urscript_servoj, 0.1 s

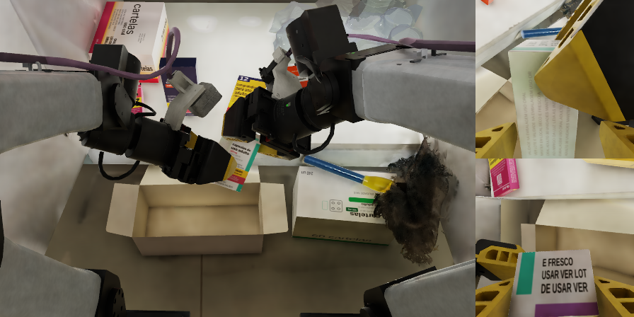R joints 19 80 44 -25 -31 28, 266 3 252, 23 62 -75, 7 -78 -62, 48. L joints -2 80 37 -33 53 30, 233 40 243, 12 -81 -58, -67 -50 55, 60. Camera -89 3 711, 57 2 -82, 2 -100 -1
servoj([0.3381, 1.3879, 0.7697, -0.4426, -0.5360, 0.4883]) # right
rq_move(126) # right
servoj([-0.0297, 1.4029, 0.6488, -0.5713, 0.9299, 0.5215]) # left
rq_move(92) # left

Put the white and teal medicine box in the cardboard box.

rq_move(134) # right
servoj([-0.0427, 1.4023, 0.6510, -0.5349, 0.8895, 0.5038]) # left
rq_move(95) # left
